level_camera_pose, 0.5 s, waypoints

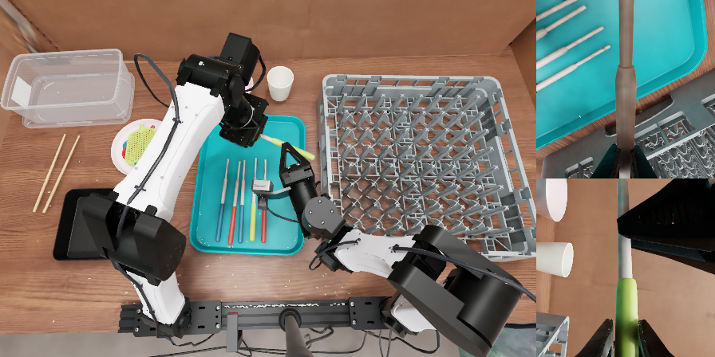R 38 593 278, -29 -3 96, -14 -99 -7, 13. L -28 592 318, 29 95 13, 44 -25 86, 8. Camera 793, 0 94 33, 100 1 0
R509648320471497596486401493013 L493648330529595513544475586008

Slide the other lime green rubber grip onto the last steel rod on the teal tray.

R509650319470500595482402494000 L499648326532594510545476586000
